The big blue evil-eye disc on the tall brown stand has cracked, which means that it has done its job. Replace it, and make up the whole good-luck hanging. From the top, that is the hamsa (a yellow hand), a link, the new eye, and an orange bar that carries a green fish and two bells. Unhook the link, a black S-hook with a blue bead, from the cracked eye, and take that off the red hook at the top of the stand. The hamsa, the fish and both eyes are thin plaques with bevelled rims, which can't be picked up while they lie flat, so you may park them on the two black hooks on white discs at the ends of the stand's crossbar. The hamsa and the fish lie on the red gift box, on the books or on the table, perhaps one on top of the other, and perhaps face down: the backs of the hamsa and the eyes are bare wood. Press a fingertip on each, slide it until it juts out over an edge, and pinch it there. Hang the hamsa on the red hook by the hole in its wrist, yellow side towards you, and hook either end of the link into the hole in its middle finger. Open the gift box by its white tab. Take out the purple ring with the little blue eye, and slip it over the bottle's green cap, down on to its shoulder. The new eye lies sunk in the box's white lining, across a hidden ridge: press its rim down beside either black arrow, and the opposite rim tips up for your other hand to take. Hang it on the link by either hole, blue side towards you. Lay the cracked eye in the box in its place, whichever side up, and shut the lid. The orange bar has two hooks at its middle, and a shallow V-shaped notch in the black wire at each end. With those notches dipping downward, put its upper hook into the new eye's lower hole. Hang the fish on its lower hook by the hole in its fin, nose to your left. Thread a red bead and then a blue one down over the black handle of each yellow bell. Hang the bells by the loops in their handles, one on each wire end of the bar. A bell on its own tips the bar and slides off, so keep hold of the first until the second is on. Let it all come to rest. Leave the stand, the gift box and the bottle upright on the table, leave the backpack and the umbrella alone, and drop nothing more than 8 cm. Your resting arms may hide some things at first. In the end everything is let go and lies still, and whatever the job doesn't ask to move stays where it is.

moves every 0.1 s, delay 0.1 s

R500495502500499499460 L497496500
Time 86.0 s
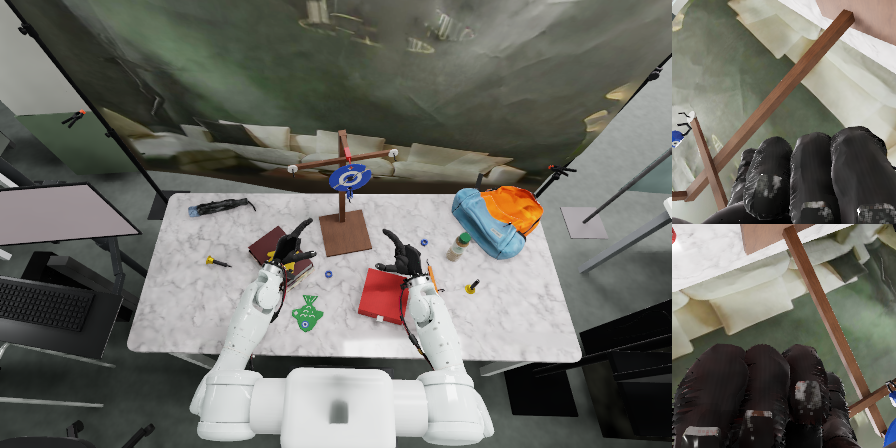C560 R535775379411538526479517404096e580760253 L473768385599510514486504599097e412761264

R501490504500499499460 L495492500
R502475510499498498460 L487481500
R503464514499497496472 L482473500
R504448519500496495484 L474462500
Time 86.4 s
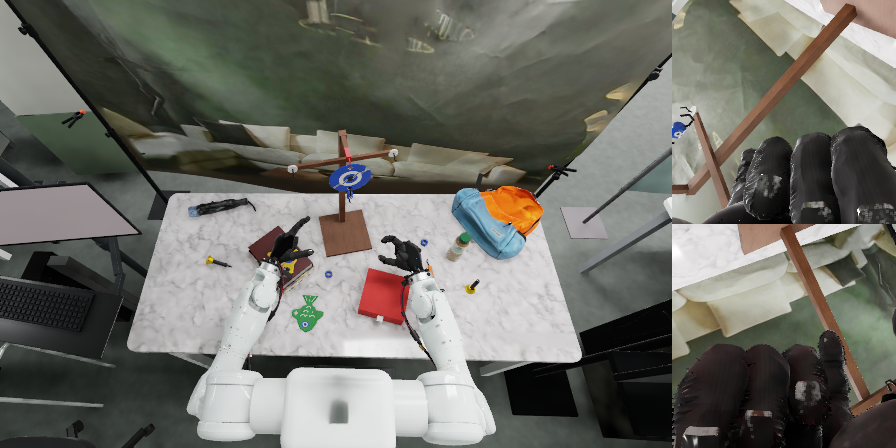C560 R535768382411541522483514403026e582759257 L469761385599510513486505599097e409759263

R504441522499495494500 L470456500
R504434524500495494500 L471457501
R504432525500495494500 L474461501
R503433524500494494500 L479469500
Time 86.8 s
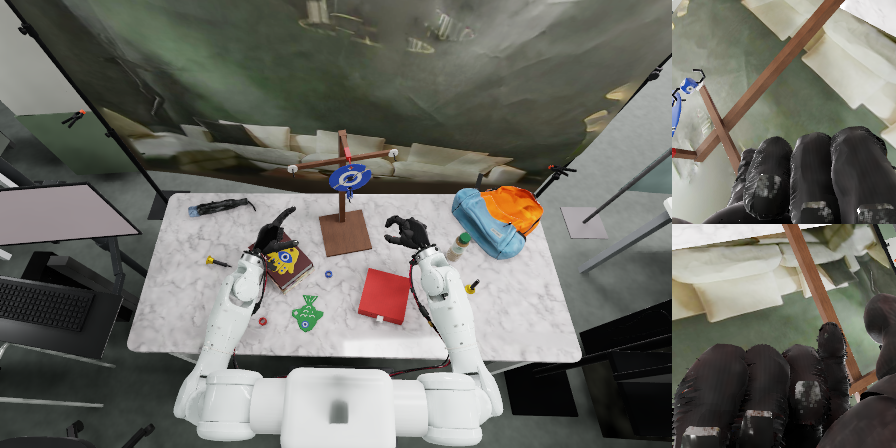C560 R536745390414549513491511401024e588754271 L458746385599510513486505599097e403755263

R504433525500494493500 L482473500
R505435525499495493500 L489483500
R504435525499495494500 L493489500
R504436524499495494500 L497495500
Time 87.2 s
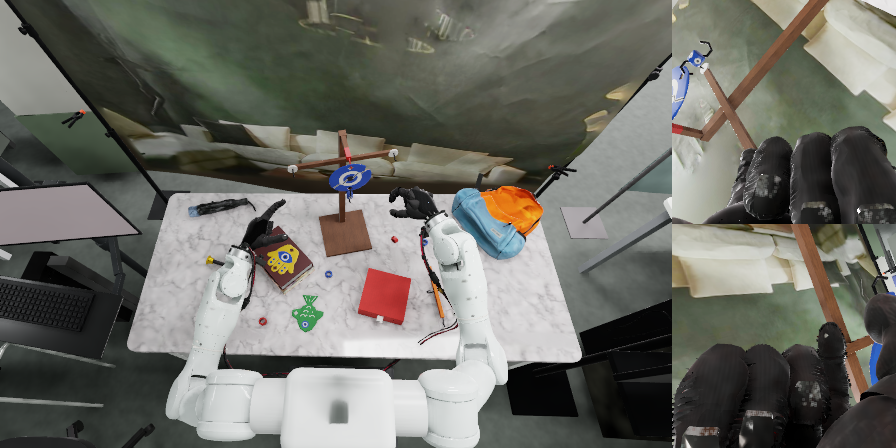C560 R537721399417556504501508400024e591743289 L453738385599510514486504599097e399753263

R504437524499495494500 L498497500
R502443522500495494500
R499451519500495495500
R493464515499495496500
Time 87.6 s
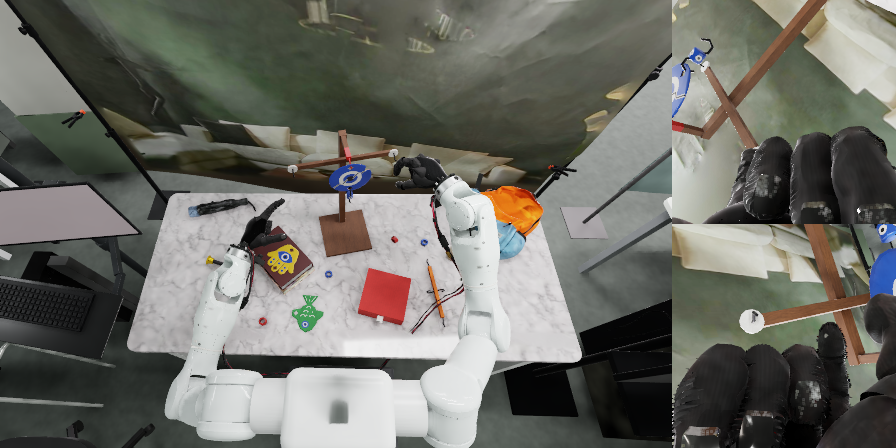C560 R538700407422563497509506401024e590729306 L453738385599510514486504599097e399753263

R490472512499496496500
R486484508498497496500
R483491506499497497500
R476503504499496497500
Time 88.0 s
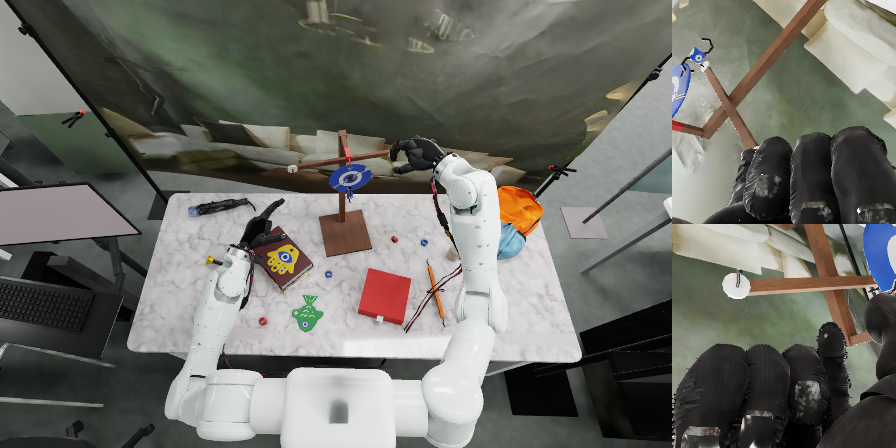C560 R534692411426567492514503401024e586720314 L453738385599510514486504599097e399753263

R470511502498496496500
R469514500498497496500
R471512500499497497500
R480509500499498498500
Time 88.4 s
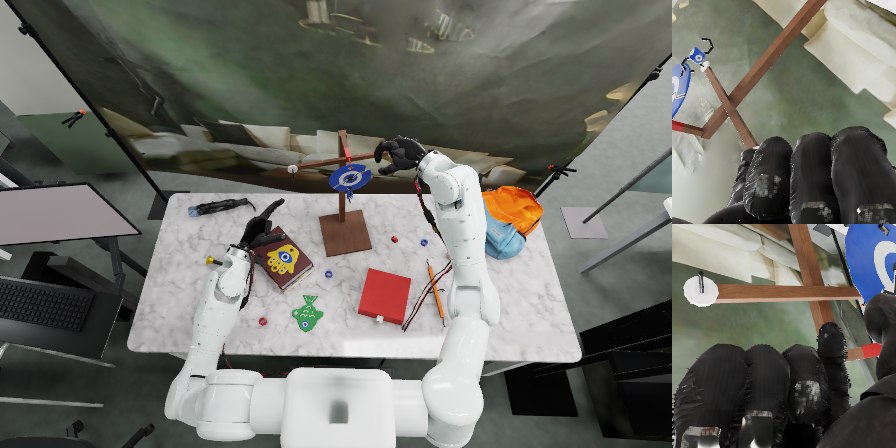C560 R523697412430570487518501402024e582719317 L453737385599510514486504599097e399753263

R487506500
R495502500
R497500500
hold
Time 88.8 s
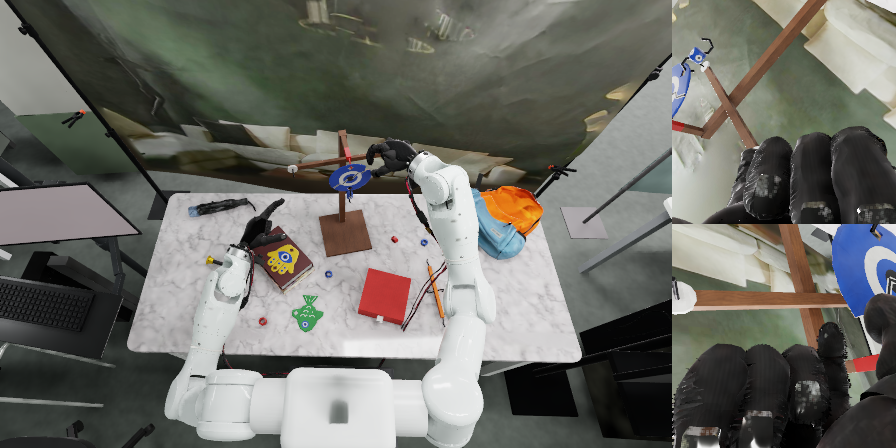C560 R520698412430570486519500402024e580720318 L453737385599510514486504599097e399753263

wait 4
R495504499
R492508499
R491511498
R493510498
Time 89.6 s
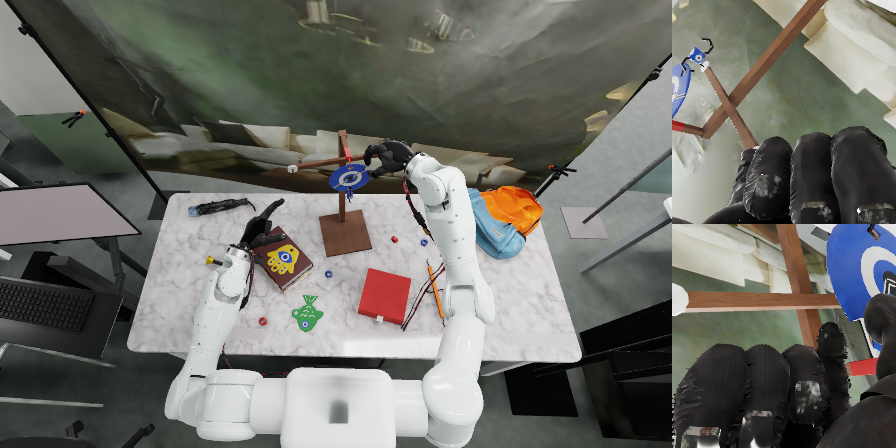C560 R518700412430570487519500402024e580721318 L453737385599510514486504599097e399753263

R494508498
R494507498
R494507498499499500500
R494507498
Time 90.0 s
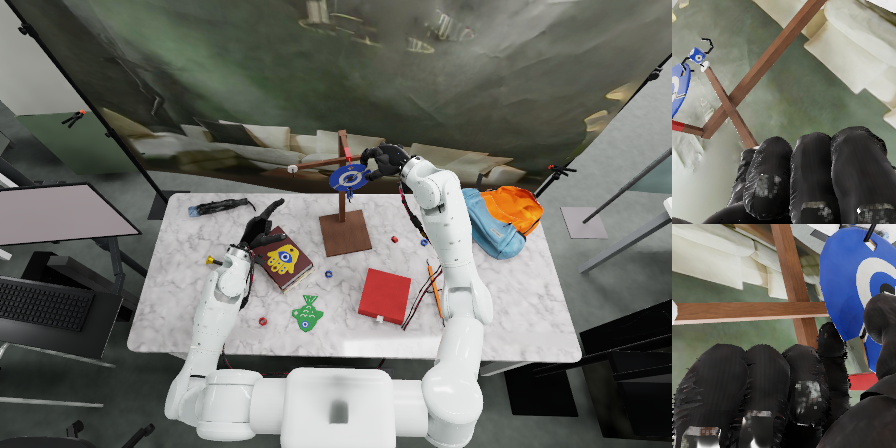C560 R515702411430570486519500402024e579723317 L453737385599510514486504599097e399753263

R495506499
R498504499
R499502499
hold
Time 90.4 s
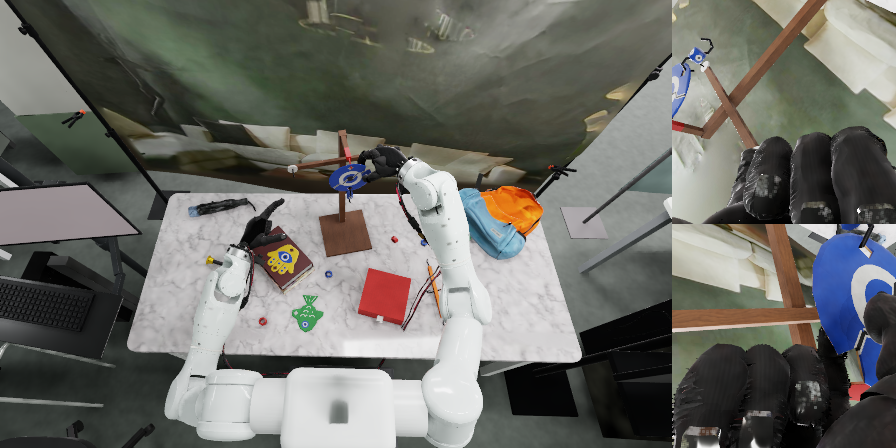C560 R514704411430570486520499402024e579723317 L453737385599510514486504599097e399753263

hold
R500501500500500500475
R500501500500500500475
hold
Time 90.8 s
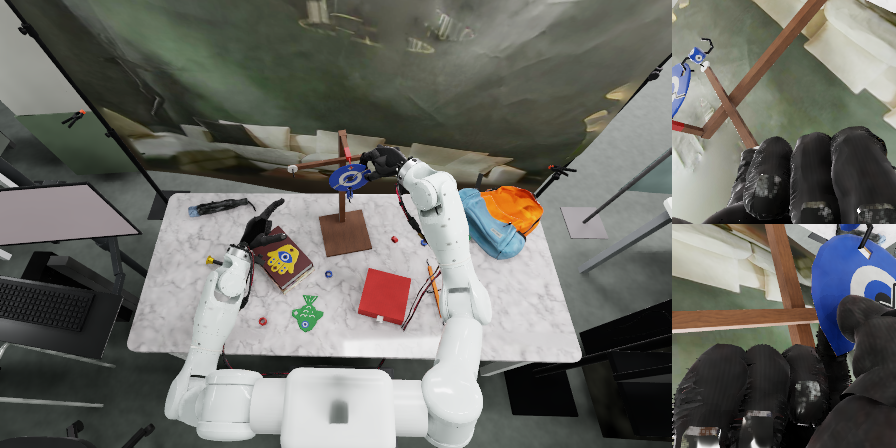C560 R514704411430570486520499402002e579723317 L453737385599510514486504599097e399753263

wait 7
R501497500
R501494500
R501493497
R502491494
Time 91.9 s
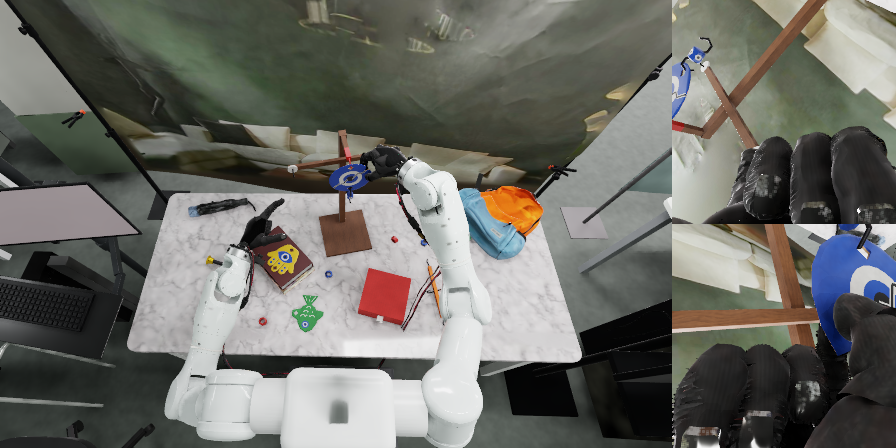C560 R514703410431571485520498402000e579723317 L453737385599510514486504599097e399753263

R503491487
R505494484
R507499484
R510501485
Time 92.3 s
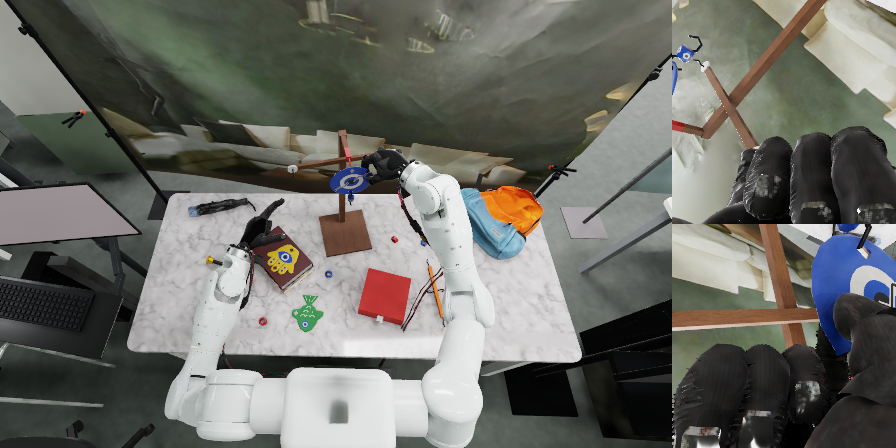C560 R515702405431570485520499402000e582725314 L453737385599510514486504599097e399753263

R520508486500502500500
R528515487500503500500
R535521491500504500500
R537523494501504500500
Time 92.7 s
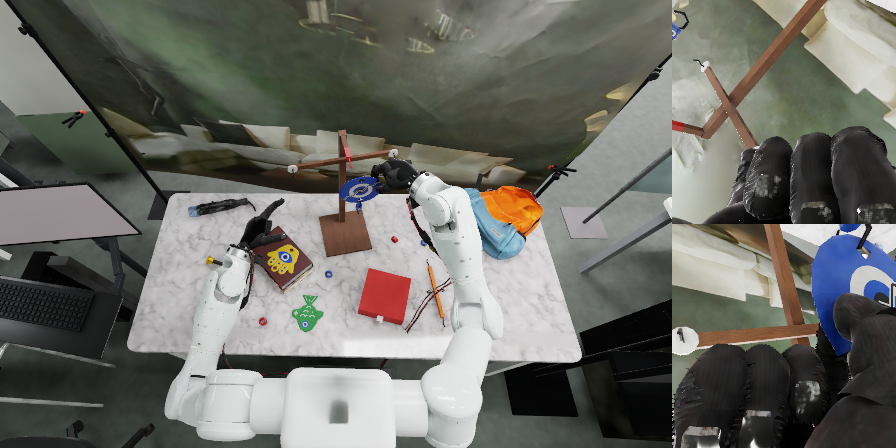C560 R525708400430571487516498401000e588729308 L453737385599510514486504599097e399753263

R539523509501505500500
R540524523500505500500
R538522539500505501500
R535521549500506501500
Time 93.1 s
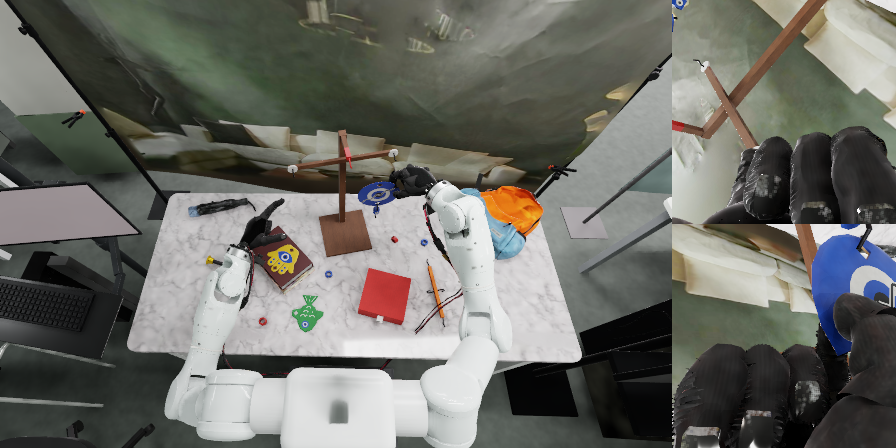C560 R540718407430571492510499401000e591731304 L453737385599510514486504599097e399753263

R528515547500505501500
R523513542500504500500
R518508533
R513505525500502501500
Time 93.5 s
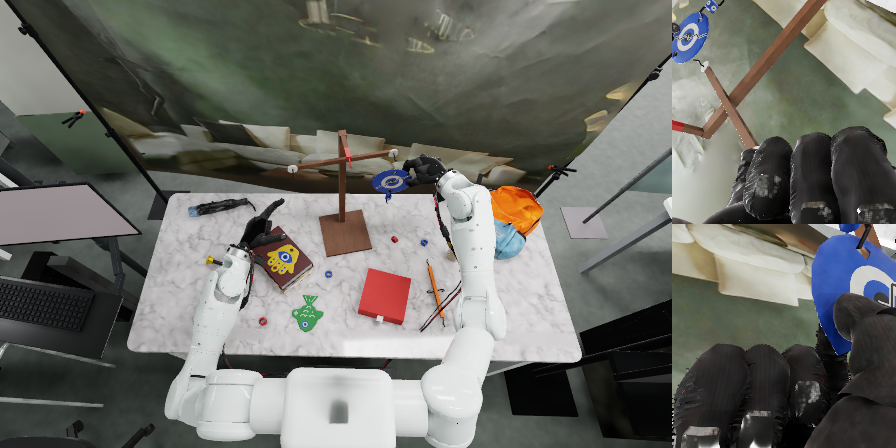C560 R550725424430571496505499400000e587726310 L453737385599510514486504599097e399753263

R508501516
R505499510
R501497505
R500496502
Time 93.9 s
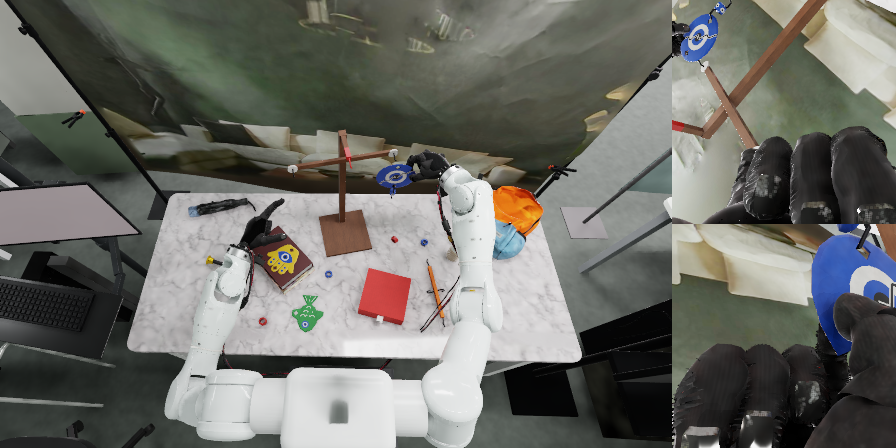C560 R553726428429571497504499400000e585723314 L453737385599510514486504599097e399753263

R499496501
R499496501
R499496501
R499496501
R499496501
R499497500
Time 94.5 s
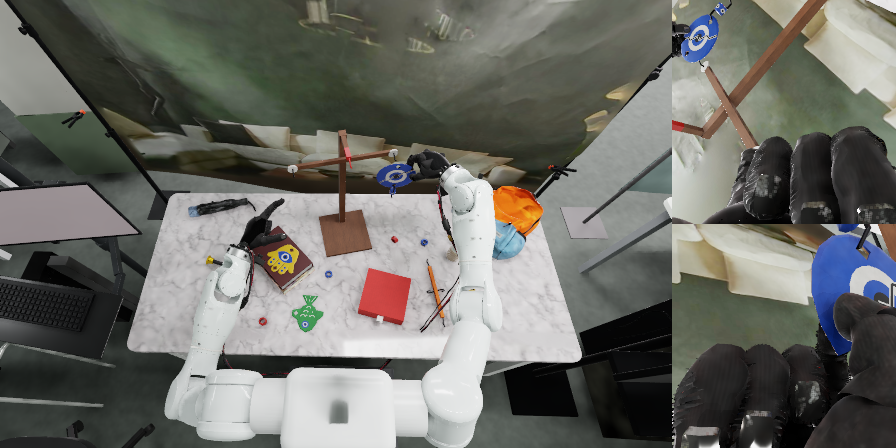C560 R553726428429571497504499400000e585723314 L453737385599510514486504599097e399753263

R499497500
R499498500
hold
R500498500
R500498500
R500498500
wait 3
R498498507500499500500
R497497512500498501500
R496497510
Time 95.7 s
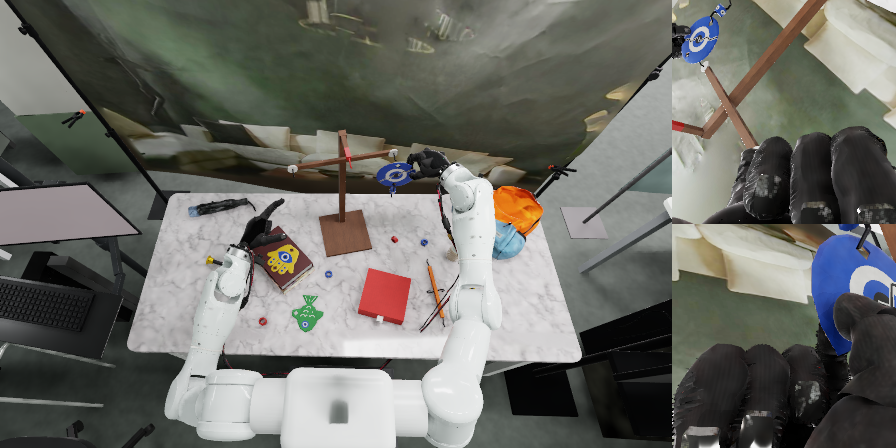C560 R552725430429570496506500400000e584721315 L453737385599510514486504599097e399753263

R498499508
R498501509
R498501507
R498501506
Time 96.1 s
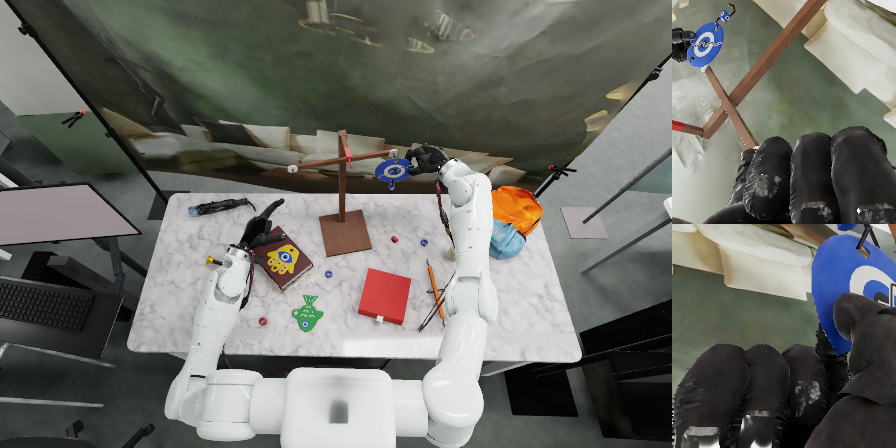C560 R551725433428570496506500400000e581717319 L453737385599510514486504599097e399753263

R498502506
R497502506
R499504504
R499506502
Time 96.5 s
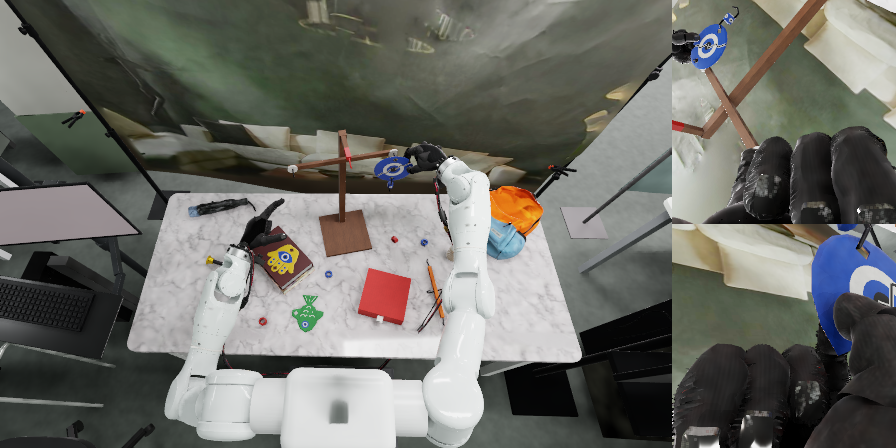C560 R551726435428570496506500400000e579715320 L453737385599510514486504599097e399753263

R499505501
R498503500
R499502500
hold
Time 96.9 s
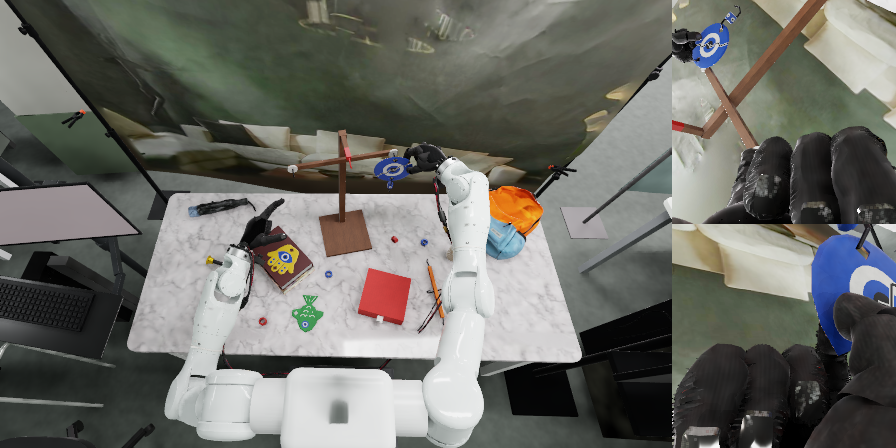C560 R551727436428570496505500400000e578715320 L453737385599510514486504599097e399753263

hold
R499501500499499500526 L502499501499502498460
R499501500499499500526 L503497501497503497460
R500500500500500500517 L506492501493506493466
L509488501490510490487
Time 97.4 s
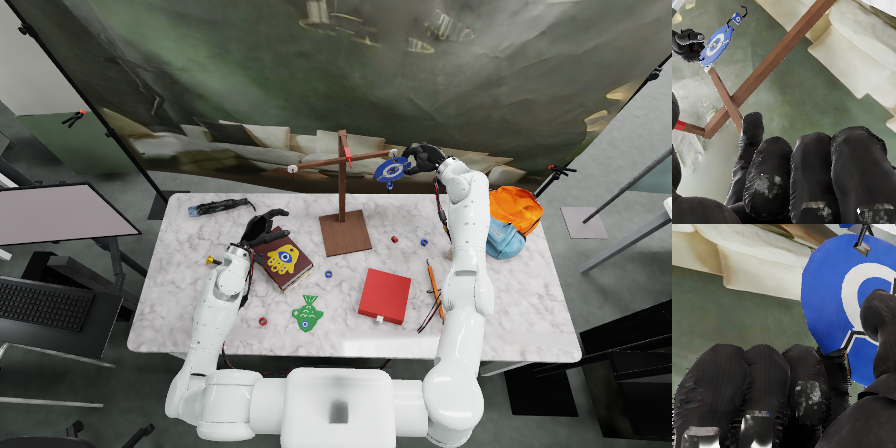C560 R551727436428570495506499400022e578714321 L454736385600505508491510599048e399752266

R502499500 L509488503490510492494
R505497501 L508489503489508494500
R513489501 L505496502489506496500
R520482501 L503503500490505497500
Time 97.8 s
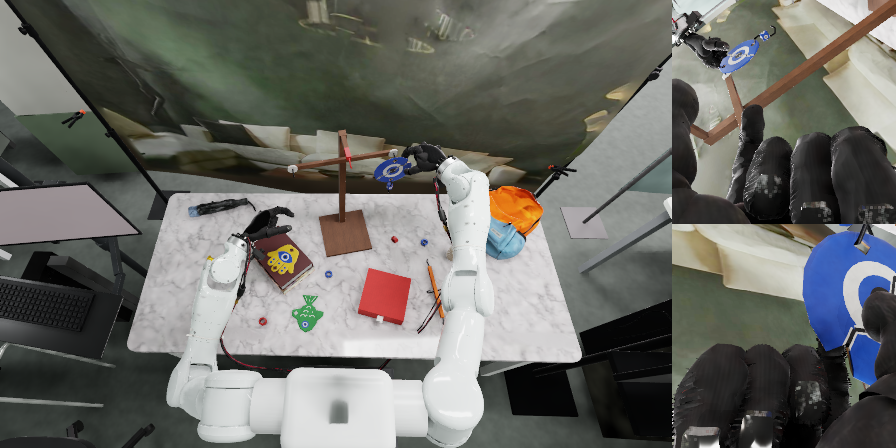C560 R552726436429570494507499400022e579713321 L457732385600495496505526596040e398751271

R524482496 L499521498486505498500
R524486491 L497533496483505499500
R525494482 L494549495477502503500
R525499475 L493557493473500506500
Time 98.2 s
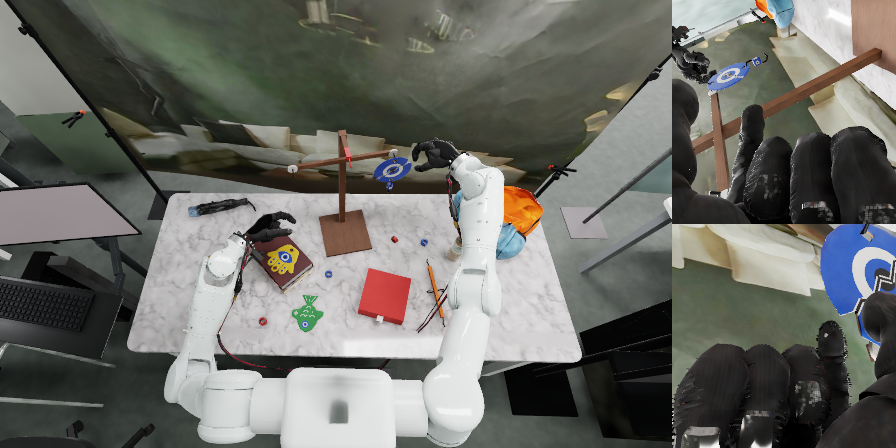C560 R560719432428569495507500400022e583713318 L456744384599493492510549587040e397749273

R525502473 L493558492472497508500
R522501474 L493556492473494510500
R515501482 L494553493475491511500
R511501488 L495551494476488511500
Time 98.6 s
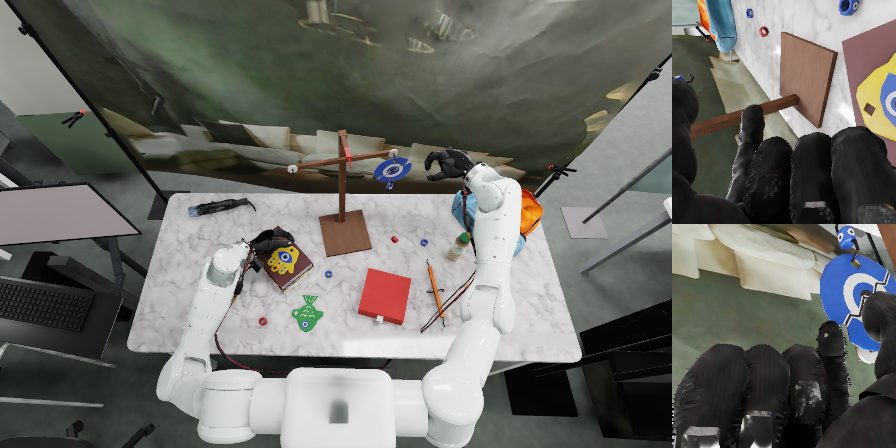C560 R569719422428570495506500400022e591719312 L453767381600505501495579561040e395747274

R505501495 L495544502479487510500
R503501498 L495538510482488509500
L495529515487490507500
L495524516490491506500
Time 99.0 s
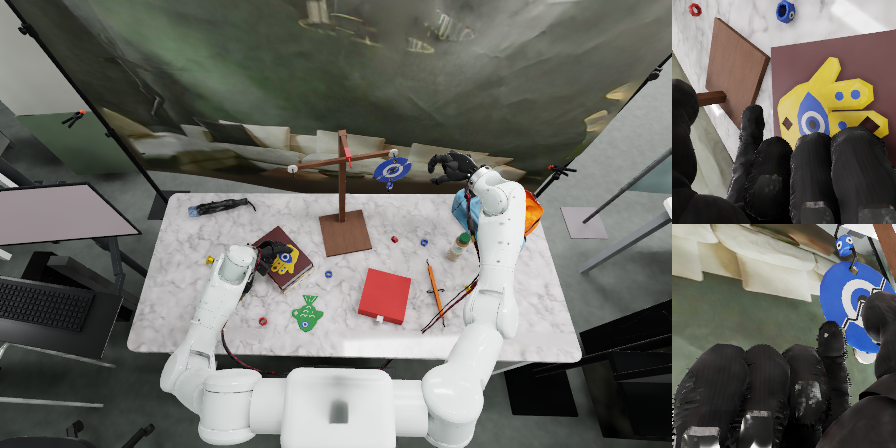C560 R569720421429570495506500400022e592720310 L450783383597521515475590536040e397747279

R502501500 L497516512493494504500
R502501500 L499510508496496502500
L500504504
L501502501
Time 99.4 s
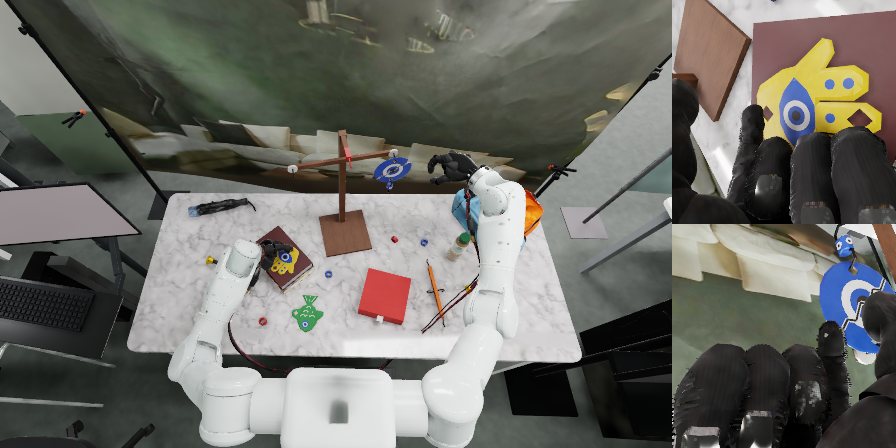C560 R569720421429570495506500400022e593720310 L449787387595526520469591528040e399747283

hold
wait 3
L499507500
L499514500
L499518500
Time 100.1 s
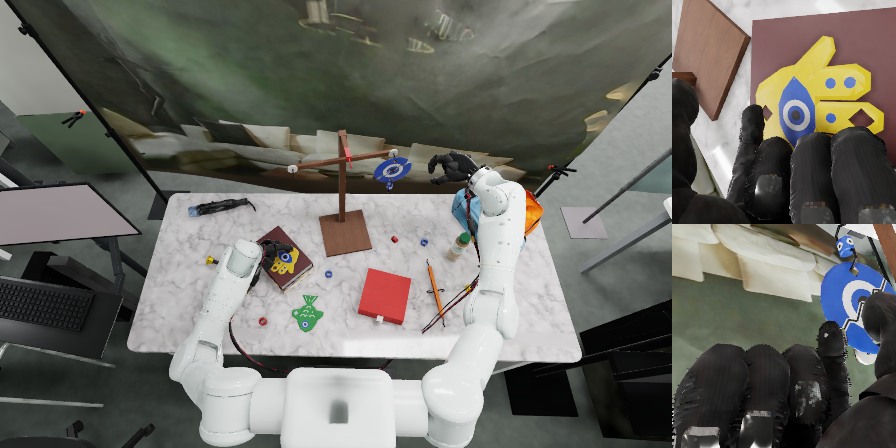C560 R570720421428570495506499400022e593720310 L449789387594526520469591529040e400748283

L500519499
L499514499
L500510499
L500507499
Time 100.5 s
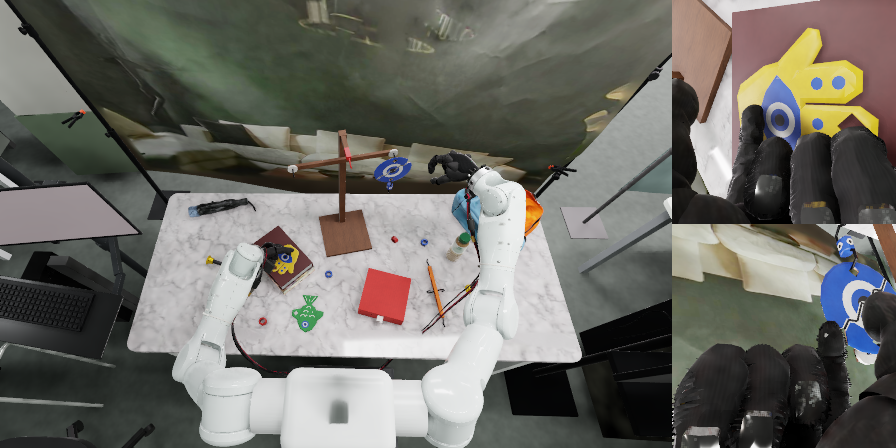C560 R570720421428570495506499400022e593720310 L449794387595526520469591529040e401749283

L500507499
L492507491
L484506484
L478506479
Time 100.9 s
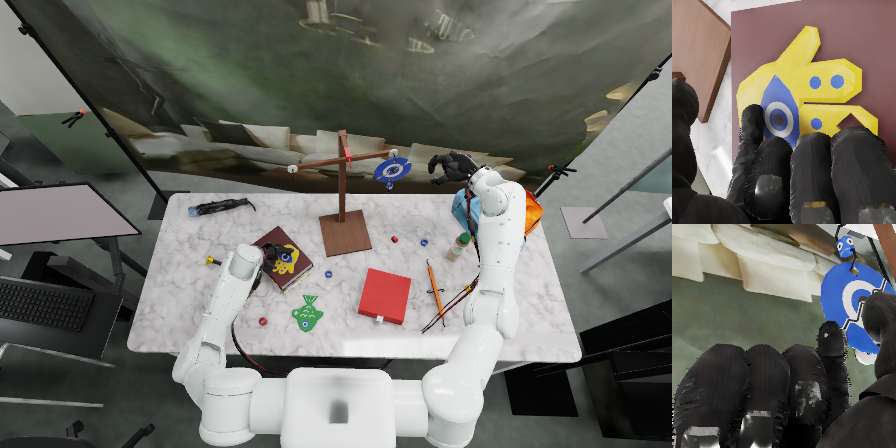C560 R570720421428570495506499400022e593720310 L448795386595525520470591530039e401749282

L477506478
L485506485
L486506487
L486506486
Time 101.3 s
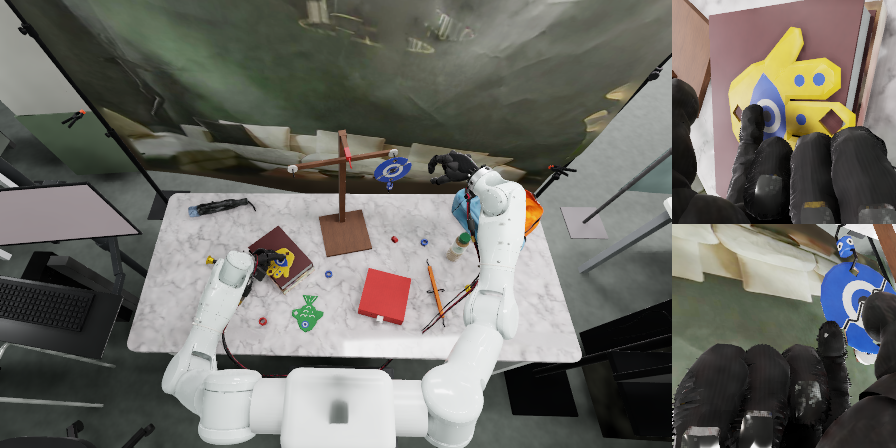C560 R570720421428570495506499400022e593720310 L442795381595525520470591530039e396748276

L484506485
L489506490
L491506491
L491506491
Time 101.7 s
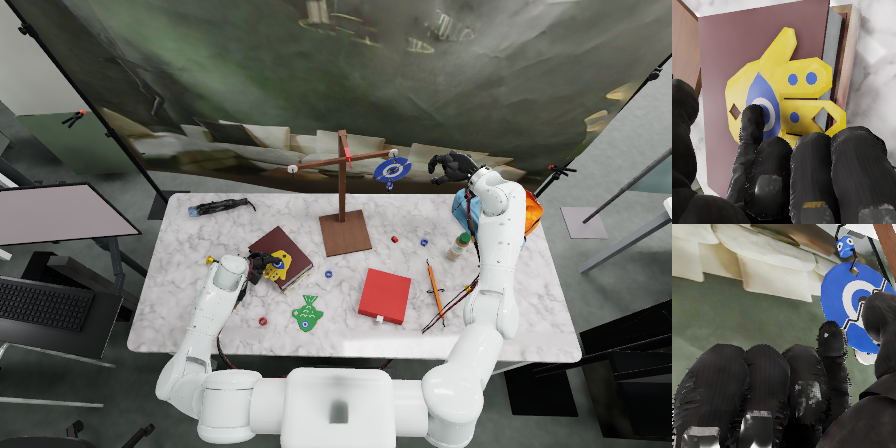C560 R570720421428570495506499400022e593720310 L438795377595525520470591530039e394747272

L490506490e492493494
L491506491e492493495
L491506491
L492506491
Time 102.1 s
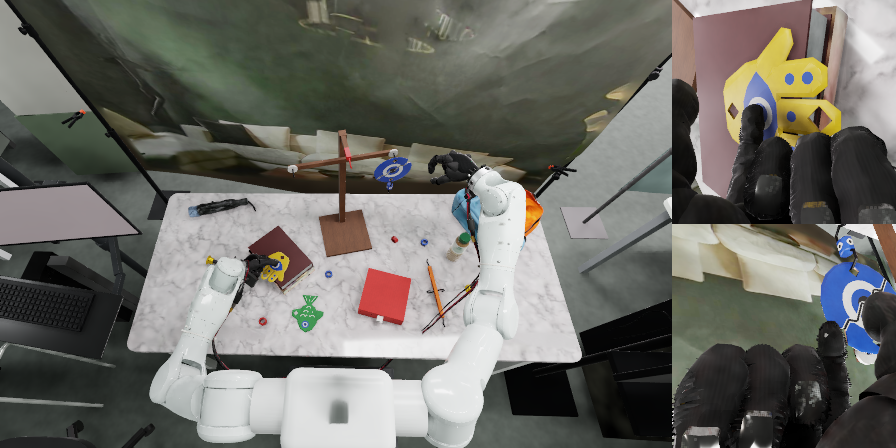C560 R570720421428570495506499400022e593720310 L435795375595525520470591530039e391745270

L493506492
L495506494
L496506496
L496506496
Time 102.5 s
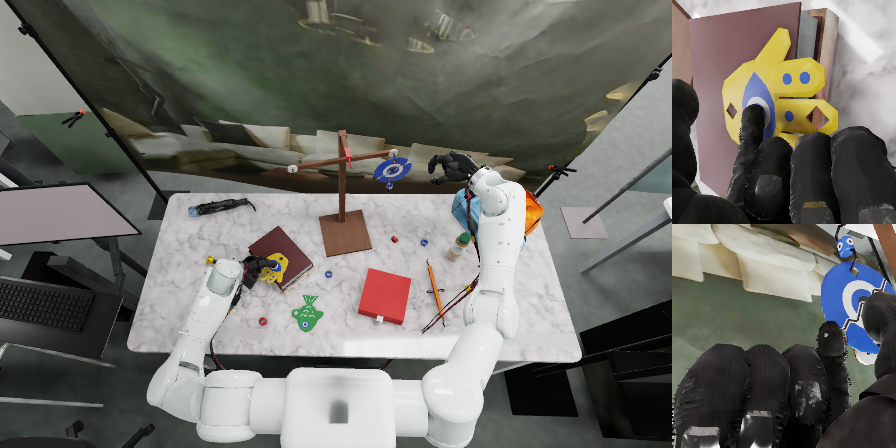C560 R570720421428570495506499400022e593720310 L434795374595525520470591530039e390744269

L497506496
L497506497
L497506497
L497506496
L497506496
L497506497
L497506497
L497506497
L497506497
L497506497
L494498497497500500500
L492489497496500499500
L483490499494499494500
L476493502492498490500
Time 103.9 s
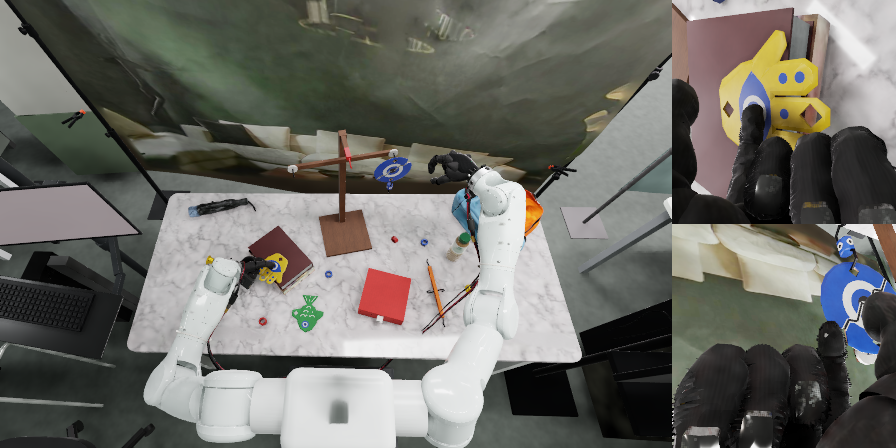C560 R570720421428570495506499400022e593720310 L432792373596522518474593525039e389742270

L467498503490497489500
L466499503489497488500
L468501503489497488500
L469502503490497489500
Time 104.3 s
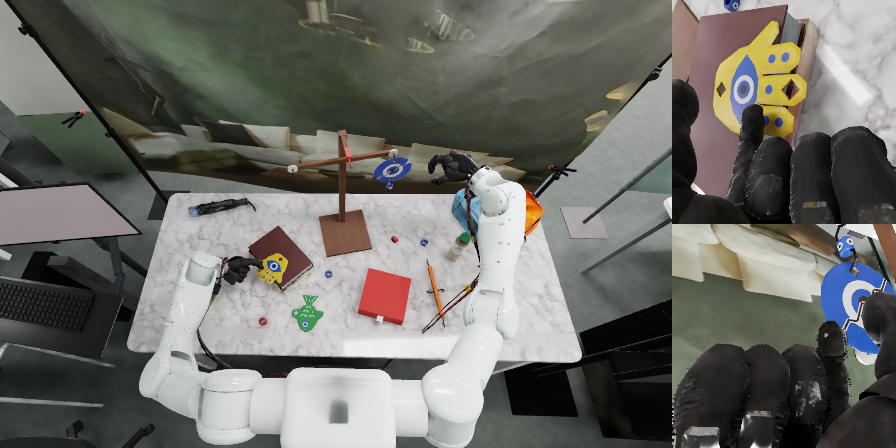C560 R570720421428570495506499400022e593720310 L422792373598510518488599511039e387739275

L481500503494498494500
L486506503496498496500
L490510501496500495500
L490511500497499496500
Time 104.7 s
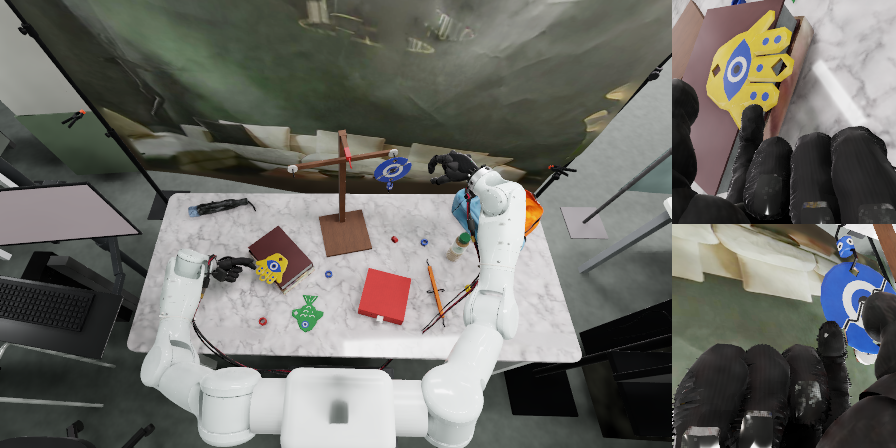C560 R570720421428570495506499400022e593720310 L414795374598502520498600501039e388737281

L495508502
L499509501
L501509500
L500508499
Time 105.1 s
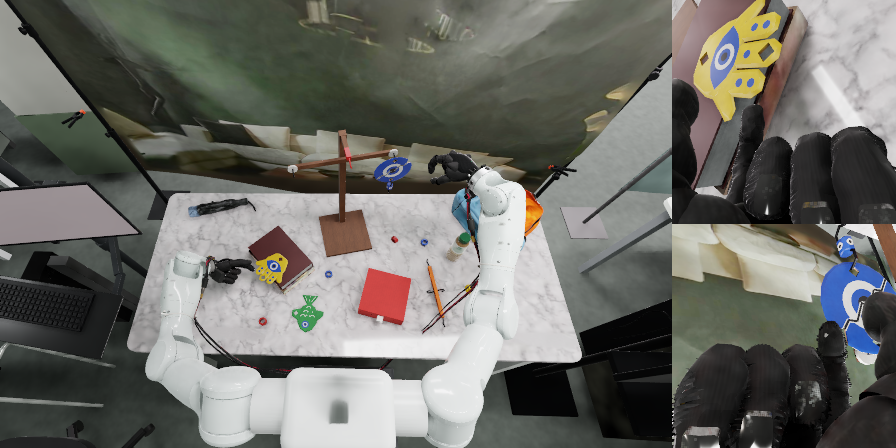C560 R570720421428570495506499400022e593720310 L413798374598500521500600500039e390738284

L500507500
L500508500
L500508500
L500505500
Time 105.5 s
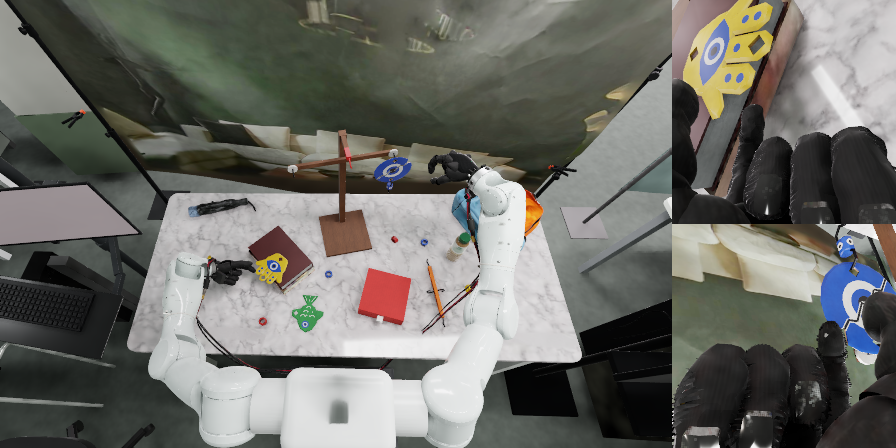C560 R570720421428570495506499400022e593720310 L413801374598500521500600500039e391738284

hold
hold
hold
hold
L505504501499500500482
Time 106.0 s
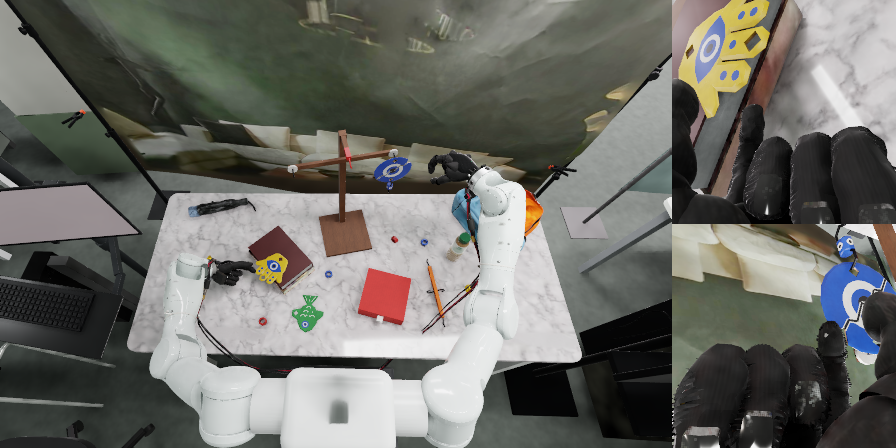C560 R570720421428570495506499400022e593720310 L413801374598500521500600500039e391739285

L510507502499500500482
L511507502500500500494
L510504502
L509501501
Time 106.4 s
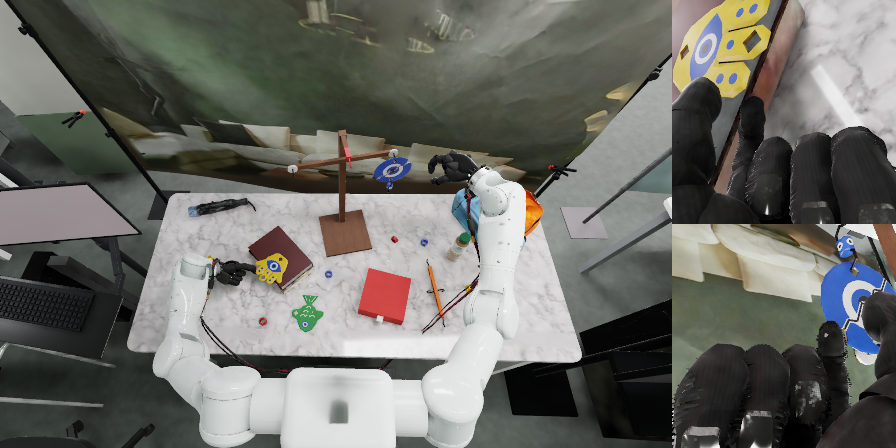C560 R570720421428570495506499400022e593720310 L416804375598501521499600500021e392740285

L508500501
L507499502
L508499502
L509499502
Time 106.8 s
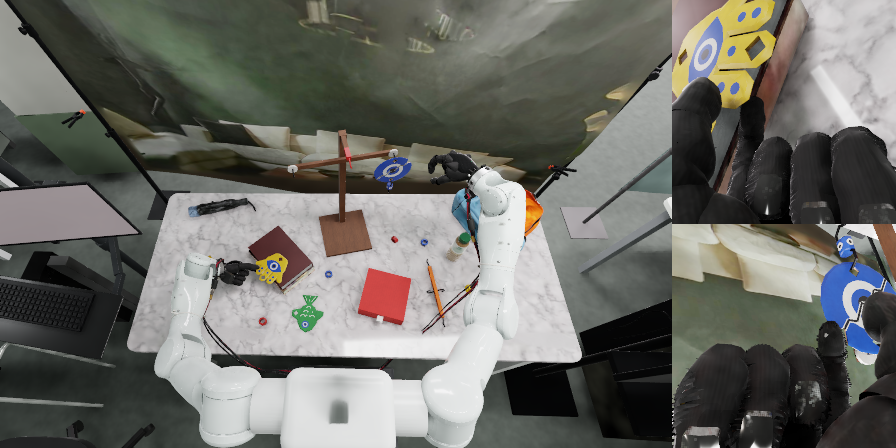C560 R570720421428570495506499400022e593720310 L419804375598501521499600500021e393741285

L507499501
L504499500
hold
hold
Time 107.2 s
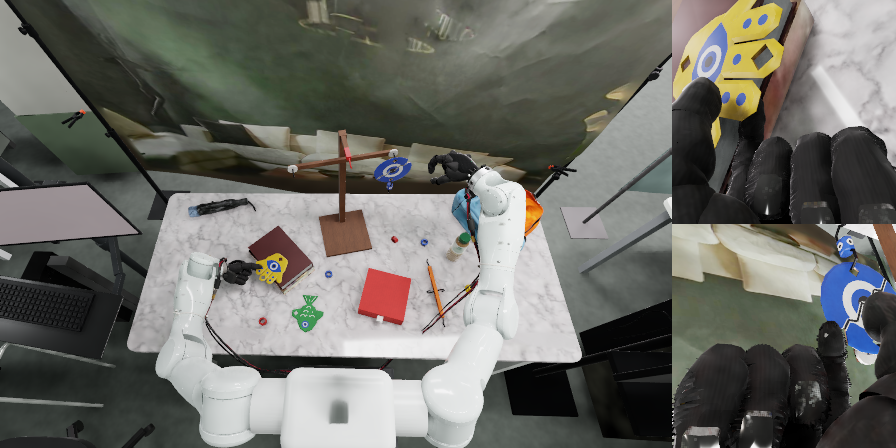C560 R570720421428570495506499400022e593720310 L421804376598501521499600500021e394741285

hold
L500499500500500499478
L500500500500500500478
hold
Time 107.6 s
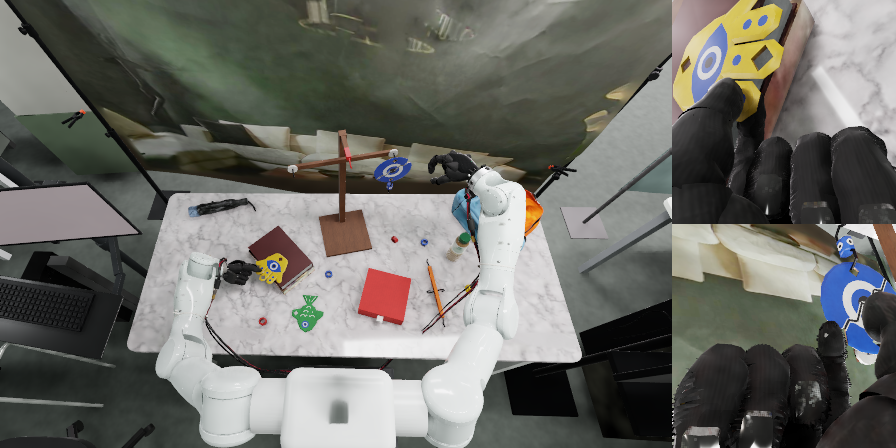C560 R570720421428570495506499400022e593720310 L421804376598500521500600500001e394741285

hold
hold
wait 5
L497495500
L495489499
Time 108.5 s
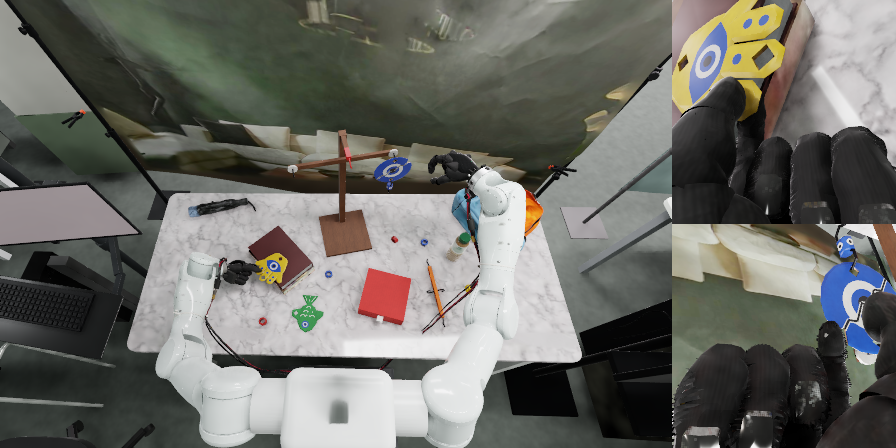C560 R570720421428570495506499400022e593720310 L421803376598501521499600500001e393741285

L492480499
L492475499
L499473500503499499500
L506473500506498498500
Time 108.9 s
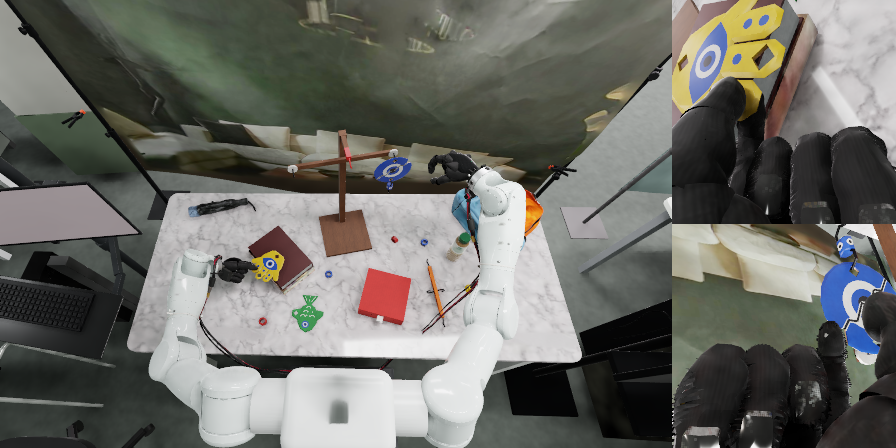C560 R570720421428570495506499400022e593720310 L419796375598500521499600500001e390739282

L521469500512496497500
L531464501516494497500
L543458500519493495500
L547454501522492494500
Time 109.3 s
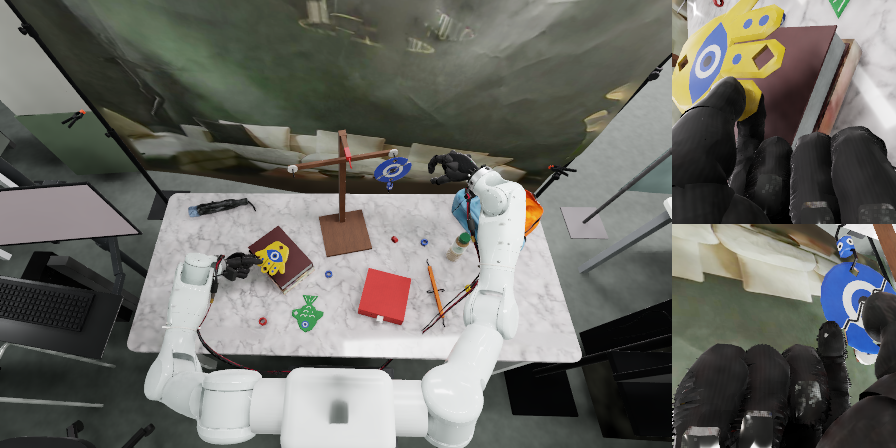C560 R570720421428570495506499400022e593720310 L430781377595491529503598522001e392745270

L549451501523491494500
L549450502523491493500
L550449502523491493500
L549450502523491494500e538523483
